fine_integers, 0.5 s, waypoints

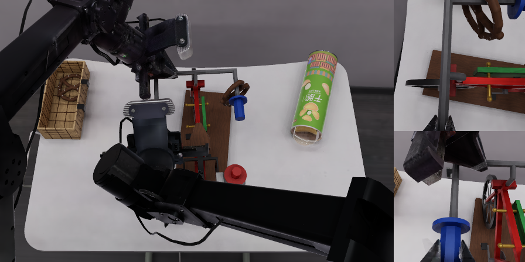R 319 71 196, 86 6 -50, 7 -100 1, 17. L 432 47 199, 4 -60 -80, -100 -7 0, 8. Camera 2 0 866, 42 0 -91, 0 -100 0
31876,7136,19638,-26921,-1010,-15569,1671,43203,4658,19858,19164,-17939,6442,804

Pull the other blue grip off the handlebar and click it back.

29827,6913,19665,-26921,-882,-15529,0,43338,4652,19868,19192,-17935,6460,2778
